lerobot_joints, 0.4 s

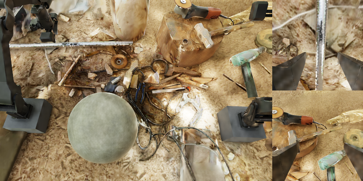R joints 1 71 72 -45 1 0, 350 -490 392, 73 -1 -68, 0 -100 1, 86. L joints -3 138 108 -61 0 -98, 454 468 106, -2 0 -100, 100 9 -2, 59. Camera -232 -6 857, 44 1 -90, 4 -100 1
{"right_j1.pos": 0.7, "right_j2.pos": 70.6, "right_j3.pos": 72.2, "right_j4.pos": -44.9, "right_j5.pos": 0.9, "right_j6.pos": -0.5, "right_grip.pos": 100, "left_j1.pos": -2.6, "left_j2.pos": 138.0, "left_j3.pos": 108.3, "left_j4.pos": -61.1, "left_j5.pos": 0.1, "left_j6.pos": -97.7, "left_grip.pos": 68}

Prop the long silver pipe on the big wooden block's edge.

{"right_j1.pos": 0.7, "right_j2.pos": 70.6, "right_j3.pos": 72.2, "right_j4.pos": -44.9, "right_j5.pos": 0.9, "right_j6.pos": -0.5, "right_grip.pos": 100, "left_j1.pos": -2.8, "left_j2.pos": 140.9, "left_j3.pos": 103.7, "left_j4.pos": -53.5, "left_j5.pos": 0.0, "left_j6.pos": -97.9, "left_grip.pos": 70}
